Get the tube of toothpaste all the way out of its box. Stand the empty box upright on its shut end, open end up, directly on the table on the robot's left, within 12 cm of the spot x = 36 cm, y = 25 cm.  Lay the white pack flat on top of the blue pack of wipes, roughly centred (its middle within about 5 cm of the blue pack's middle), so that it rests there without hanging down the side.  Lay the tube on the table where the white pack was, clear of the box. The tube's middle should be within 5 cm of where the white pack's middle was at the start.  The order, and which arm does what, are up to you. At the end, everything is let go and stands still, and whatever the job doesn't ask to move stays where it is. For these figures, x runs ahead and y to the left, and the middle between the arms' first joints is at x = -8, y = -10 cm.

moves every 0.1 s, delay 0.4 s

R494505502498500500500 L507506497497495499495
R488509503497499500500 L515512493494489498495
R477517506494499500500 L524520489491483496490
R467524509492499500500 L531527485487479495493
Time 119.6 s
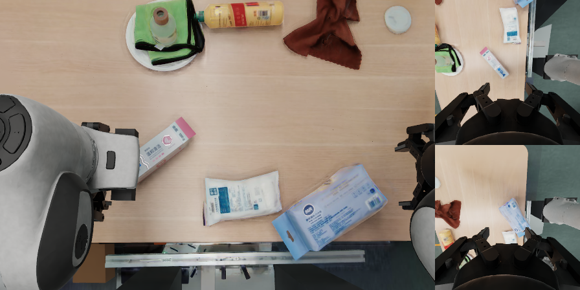C579 R579654265498600499498499400085e579569147 L454655266501600500499500400085e454569147

R461529512490499500500 L534531483485477494489
R459531514489499500500 L534533482484475494493
R459531516489500500500 L534533482484475494489
R459531516489500500500 L534532481484475494493
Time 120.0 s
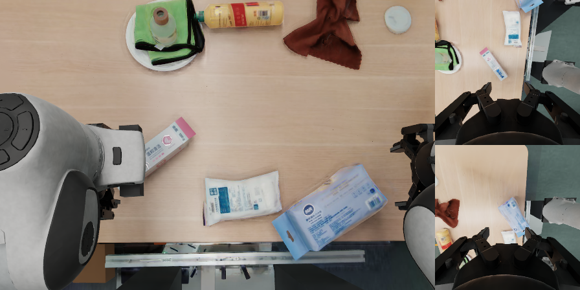C579 R577656265498600497499497400085e579568149 L458657265503600497509497400075e455568149

R459531517489500500500 L534531481484475494489
R459531516488500500500 L534531481484475494494
R458531516488500500500 L535531482484475494489
R458531516488500500500 L535531482485475494493
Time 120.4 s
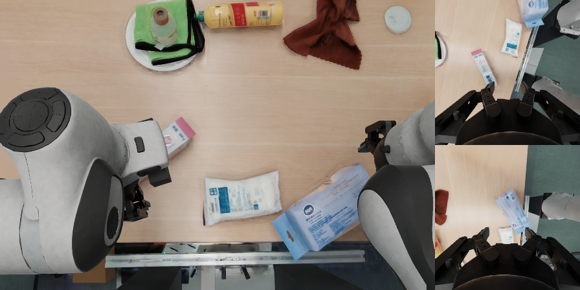C579 R566664266499599488502488401085e578564160 L467665261512598487532484406061e456566155

R458531516489500500500 L535531483485475495489
R458531516489500500500 L535532484485475495494
R457532516489500500500 L535532484486475495487
R457532516488500500500 L535533484486475495493
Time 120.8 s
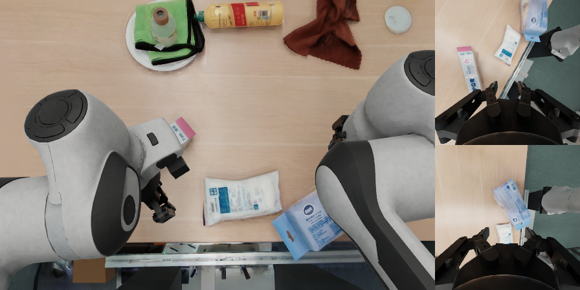C579 R556671269501598479503479402085e577561174 L477672256523595477551469420047e457564161

R457532515488500500500 L534533484486475495487
R457532515488500500500 L533533484485475495493
R457531513487500500500 L533533484485475496489
R457531512487501500500 L533533484485475496493
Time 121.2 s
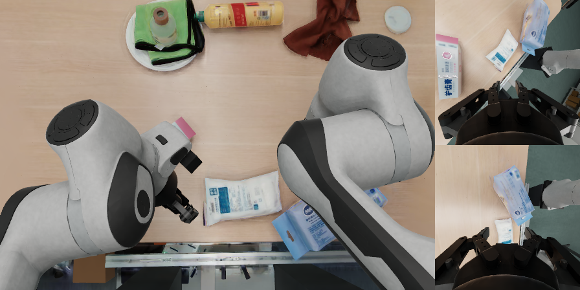C579 R545679272502595470505470405085e574561190 L487680252535590472566456440035e457562167

R457530512487501500500 L533533484485475496489
R457530512487500500500 L533533483485475496493
R459532511486500499500 L531532484485475496489
R460533511485500499500 L529532485485475496493
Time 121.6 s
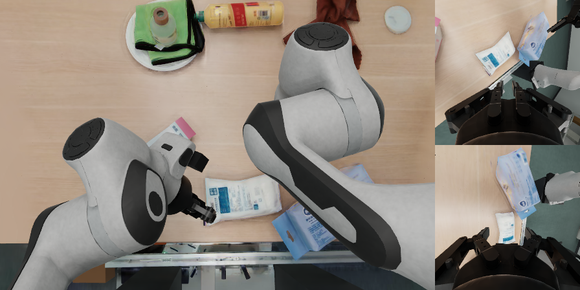C579 R534688275503592462507462408085e571564205 L497687249547583471575445464020e457561173

R467537509488500499500 L527534486487478497491
R474537508492501499500 L525534487489482498500
R482532506494501499500 L521531489491487499500
R488524505496501499500 L516529492494492500500
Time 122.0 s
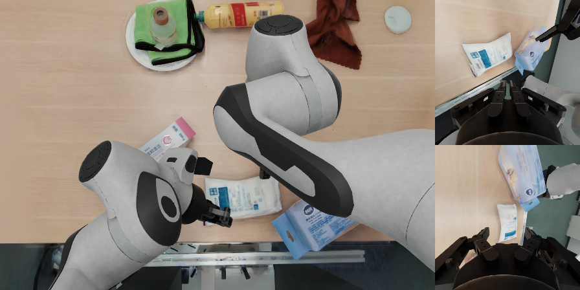C579 R524695277504588453508453412085e567570219 L507695245560576474577436491006e458561181

R492517505 L512527496497496501500
R495512504 L510524499
R496510504 L510521501
R496509503 L510519501
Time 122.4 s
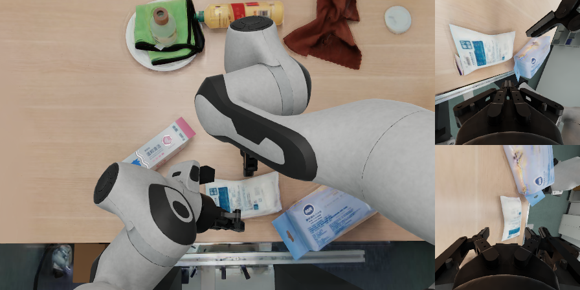C579 R517705279504584446508446416085e563577230 L514702242567571478574434511001e460561189

R496509503 L509518501
R497510503 L508517501
R497510503 L508517500
R497510503 L508516500
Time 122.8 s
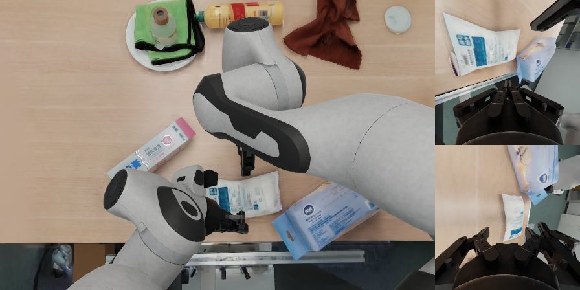C579 R516708279504583445508445417085e562579233 L517707241567571479574435514001e462562195

R497509503 L506513500
R497508503 L505511500
R497507503 L503509500
R497506503 L503507500
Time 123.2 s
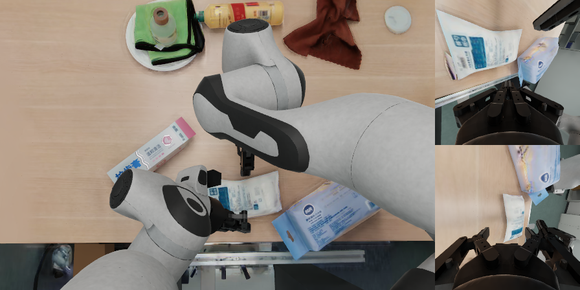C579 R516709279504583445508445417085e562580234 L518710242567571479574435515001e463563200

R498505503 L502507500
R499504502 L502506500
R500502501 L502506500
L502506499
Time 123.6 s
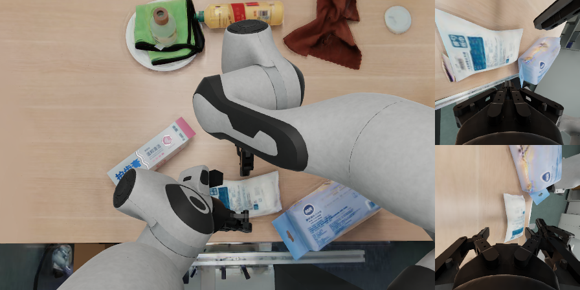C579 R516710279504583445508445417085e562580234 L519711242567571478574435515001e464563202

L502506499
L502507499
L502507499
L502506499
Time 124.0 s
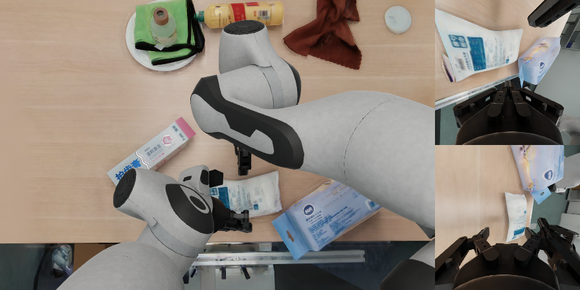C579 R515711280505583445507445417085e561582235 L519711242567571478574435515001e464563202

L502506499
L502506499
L502506499
L502506499
L502506499
L502505500
L501503501
L501502501
hold
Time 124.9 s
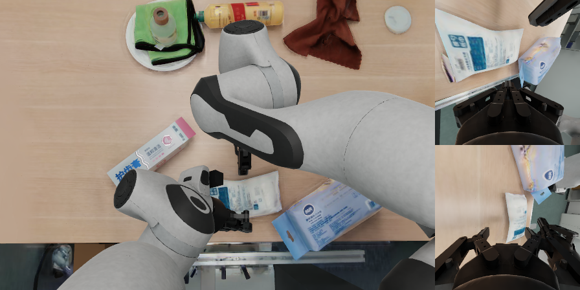C579 R515711280505583445507445417085e561582235 L519712241567571478574435514001e464564203

hold
hold
hold
R500507498 L501515498
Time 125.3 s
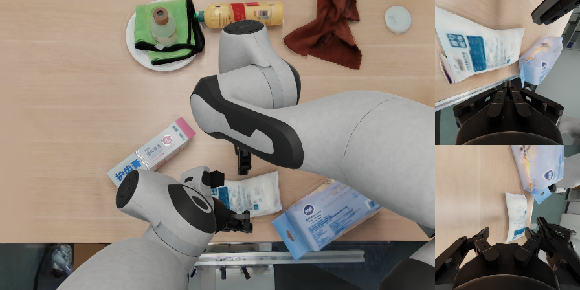C579 R515711280505583445507445417085e561582235 L520713241567571478574435514001e464564204

R500516496 L501529495
R500517495 L501530494
R500520496 L501529496
R499522497 L501525500
R499524499 L501518506
R499525499 L501512510
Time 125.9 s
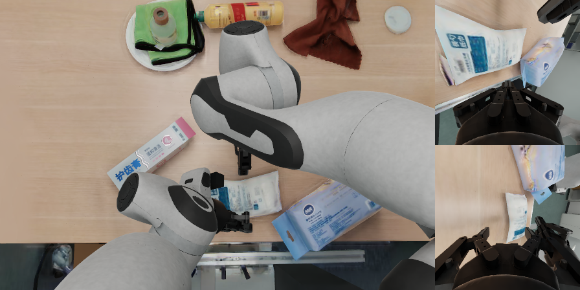C579 R516712280505584445507445417085e561582235 L520716241567572479574435514001e465565207

R499523499 L499507518505494500499
R499521499 L497504526511489501499
R499518496 L496502529515486502499
R499517494 L496500527516486502499
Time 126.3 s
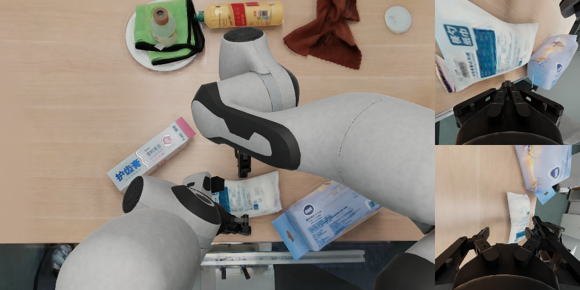C579 R516716279505584446507445417085e561583237 L520723240566572478575435514001e467569216

R500515489 L497499525516487503499
R500514485 L498498525516488503499
R500512481 L498497518511492502499
R500510479 L499496512507496501499
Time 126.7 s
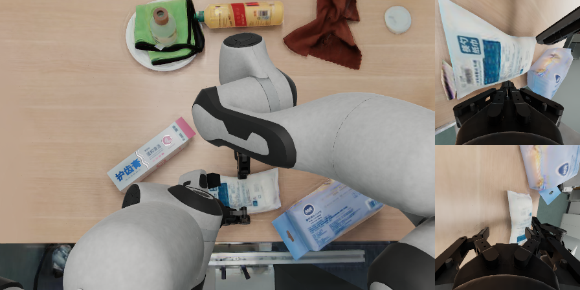C579 R516720278505584445507445417085e560585238 L519725247567574493574435516001e468570218

R500506477 L499497508503498500499
R500503477 L498499507
R500498477495500500500 L498499506
R499494478490501500500 L498499506
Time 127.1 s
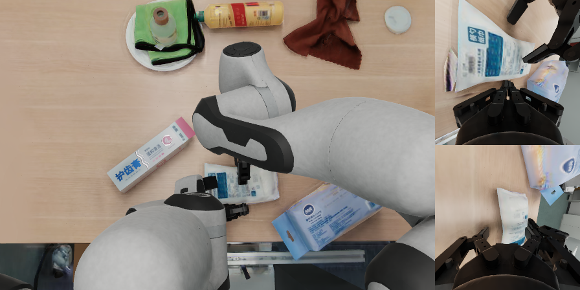C579 R516723275505583445507445417085e560585238 L519726252564576510574435516001e469570217

R498490481484501500500 L498499506
R497487485480501500500 L498499506
R495485490477502500500 L498498506
R495486492475502501500 L499497507
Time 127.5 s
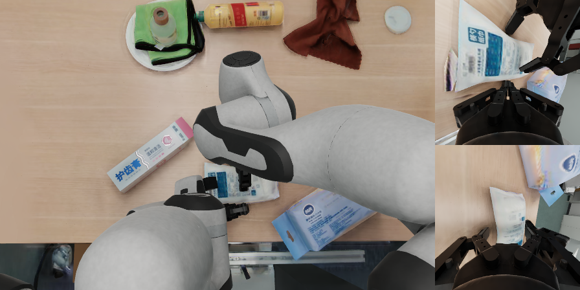C579 R517723271507583445508445417085e560584237 L519726252564576512574435515001e470570217

R494491492477502502500 L499497507
R493496492481502502500 L499497507
R491500498487502503479 L499498505
R491501503491501503479 L499498502
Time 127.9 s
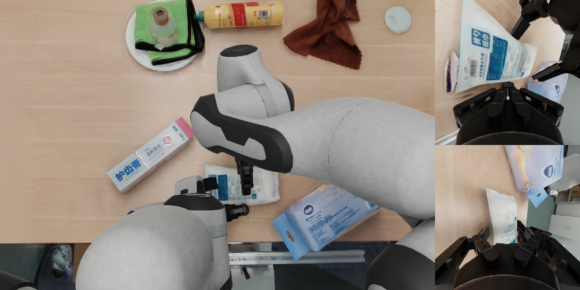C579 R518718268509575435506434425085e560585239 L519726252564576511574435515001e470570218

R491499509494501504460
R491498513495501504465
R492498515495501504460
R493499516495501503460
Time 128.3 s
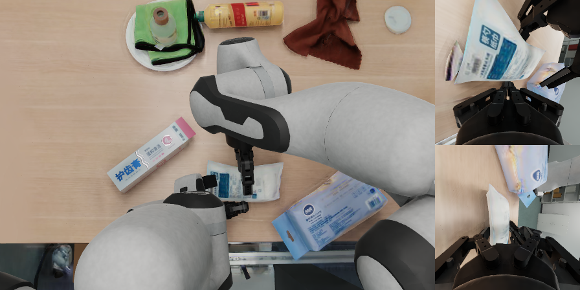C579 R519716266510565425504424435077e559590243 L519726253564576512574435515001e469570218

R494501512495501503460
R495502509496501503462
R496502505496501503470 L489488497
R497502503496501503479 L479478494
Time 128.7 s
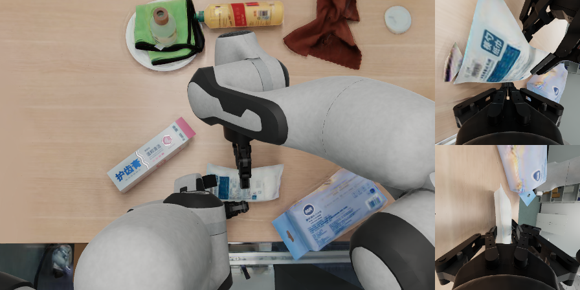C579 R517715269510564424504423436043e559592245 L519726254564576513574435515001e469570218

R497502502496501502482 L476475492
R495484505492501502482 L462461489
R493467509488501502482 L452450487
R491455513486501502490 L454453490500503501514
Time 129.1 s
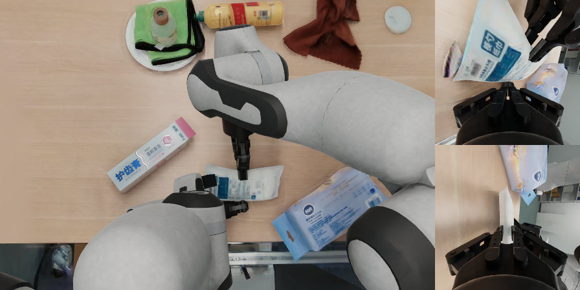C579 R517715272509564424504423436018e559593246 L518725254564576513574435515001e469569217

R489451516486502502490 L460460492501506502506
R488451517485502502490 L469469493501508503500
R489465512487503502490 L481480492499507503495
R488467512487503502490 L483486495499510505509
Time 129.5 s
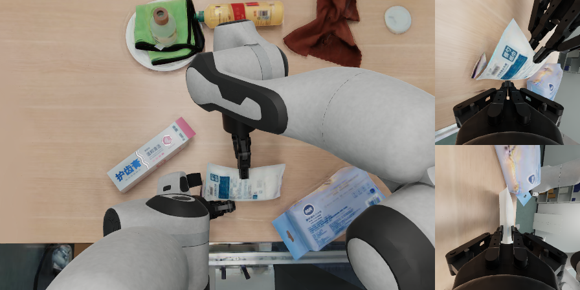C579 R517710272510560421504420440018e559594246 L508718254563577512576436514003e465565207

R488466512486503502490 L482490498498514508509
R488469511487502502490 L483492499498513508509
R489479509490502503490 L479494507499515510510
R490490507493502503490 L476495513500517512508
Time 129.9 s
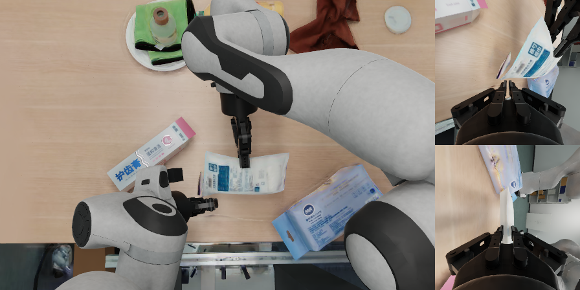C579 R516695276511553416503415448018e559595247 L499710255560580511579440507007e460561193

R491497503494502503490 L473496518500519514514
R491499501495502503490 L471497522500520515509
R491499500495502503490 L471499523500521516515
R492498499495502503490 L472500526500521516509
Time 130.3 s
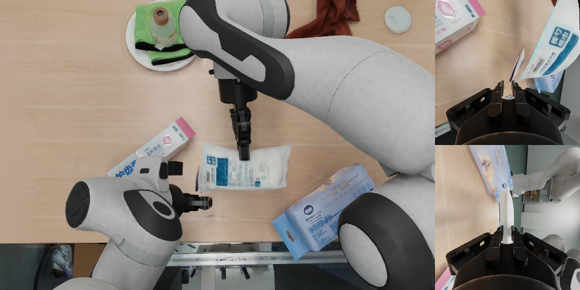C579 R515687279511546412502411454018e559598249 L494709256553585502585447494022e459561190

R493498498495502503490 L472501526500521516515
R494499497494501503490 L472501528500520516509
R494499496494501503490 L471502529500520516515
R494500497495501503490 L471502528499520516509
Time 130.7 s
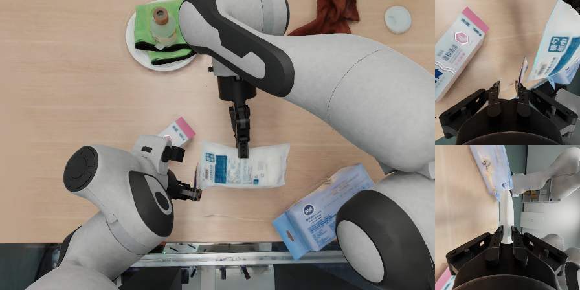C579 R515687280511546412502411454018e558599250 L485707262539592494588461473039e458561191

R494499498495501503490 L472504525499521517515
R494498499496502503490 L473505522498520516509
R494498499496502503490 L481505514497514512506
R494498499496502503490 L482504512497512511509
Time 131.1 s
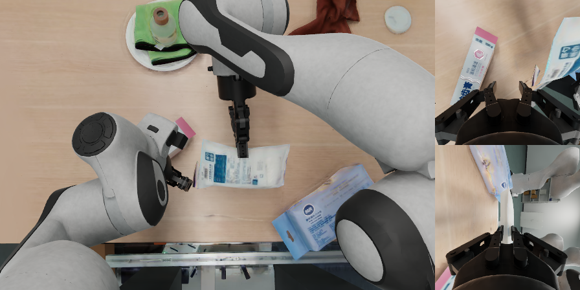C579 R514687280511545412502411455018e558600250 L476706270522597490585476452057e458562195

R494498499496502503490 L483503510497511511509
R494498499496502503490 L482503510497511511506
R495498499496501503490 L484502509497509510500
R496499500497501502490 L486502507498507509507
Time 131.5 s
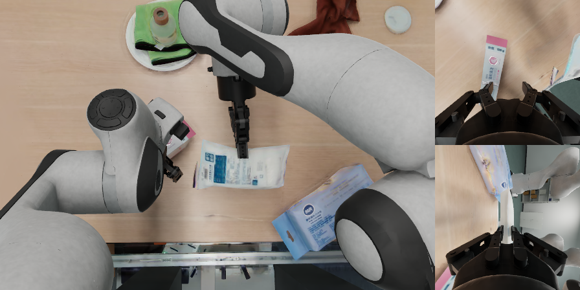C579 R514687279511545411502411455018e558600250 L469706277506599490576489436071e457562200

R498500501 L487502506498506508507
R498500502 L487502504498505507500
R498499501 L487502504498505507500
R498499501 L487502504497505508500
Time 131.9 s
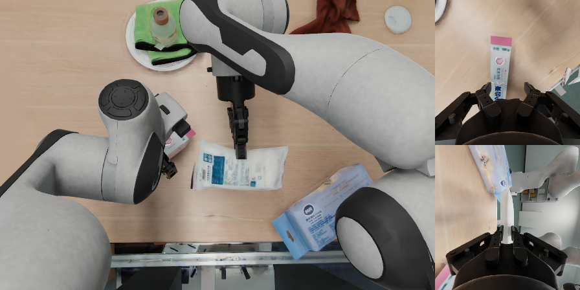C579 R513687279509543410503410457018e559600251 L465706281497599490569495428080e457563203

R498499501 L488502504497504507500
R499499501 L490503502497502506500
R499499501 L492503500498501505500
L493503498498500504500
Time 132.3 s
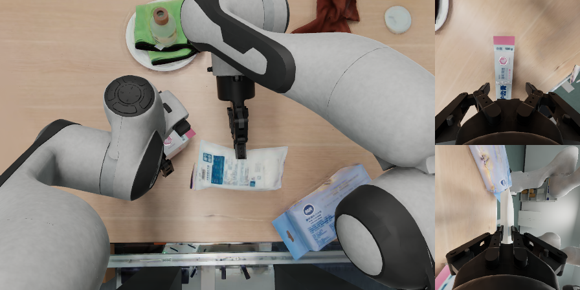C579 R513687279509543410503410458018e559601251 L463706283492599491564498423085e456563204

L494502498498499504500
L494502498498499504500
L494502498498499504500
L494502498498499504500
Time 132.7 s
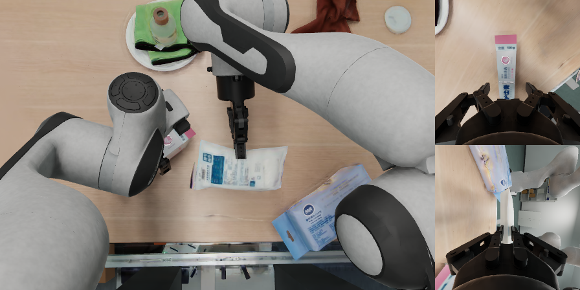C579 R513687279508543410503410458018e559601251 L462706284490599491561500421085e456564205

L494502498498499504500
L494502498498499504500
L495502498498499503500
L496501498498499502500
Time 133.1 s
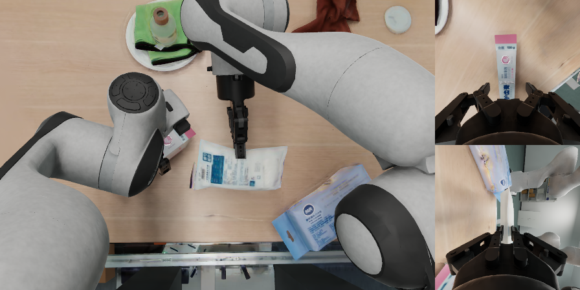C579 R513687279508542410504409458018e559601251 L462706284489599491561500421085e456564206

L496501499
L497501499
L497501499
L497501498
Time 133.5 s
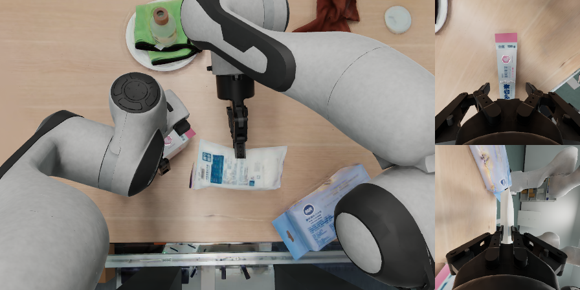C579 R513687279508542410504409458018e559602252 L461707284488599491561500421085e456564206

L497501498
L497501498
L497501498
L497501498
L497501499
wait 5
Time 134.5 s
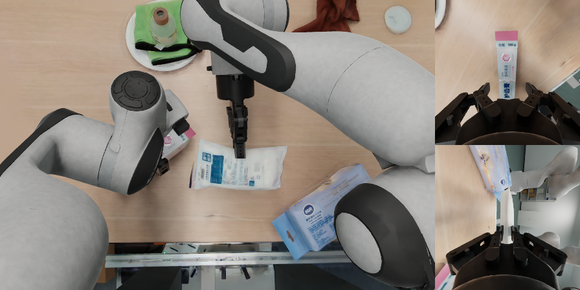C579 R513687279508542410504409458018e559602252 L460707284487599489562500421085e456564206

hold
R514500494499496500490 L501512499
R528501488499493500490 L501525499
R533501486499492500490 L501529499
R542502482499489500490 L502534500
R548500479500487500490 L501535501
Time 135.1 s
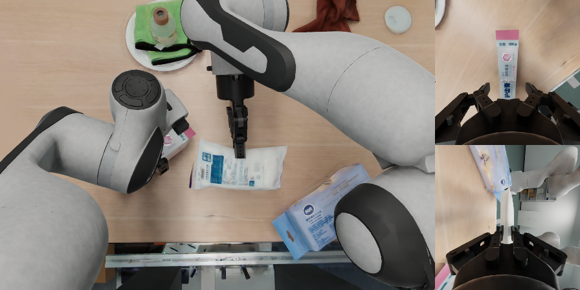C579 R513687279508542410504409458018e559602252 L460707284486598489562500422085e456564207

R553499476500486500490 L500534502
R544497479501488500490 L500527504
R545497478501488501490 L501522504
R548499477501487501490 L501518505
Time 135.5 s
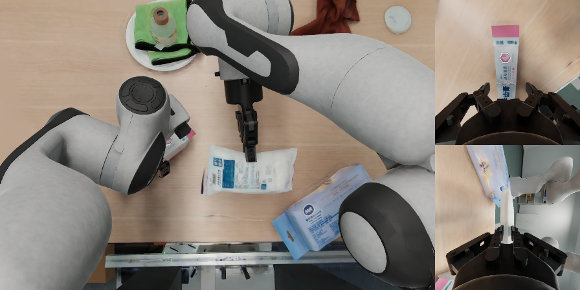C579 R520688277513539409505408461018e560600251 L460714283485598488562499421085e455566213

R553501476501486501490 L502517505
R544502479502488501490 L502513505
R545502479502488502490 L502509504502500499487
R548502479502487502490 L502505504502500499487
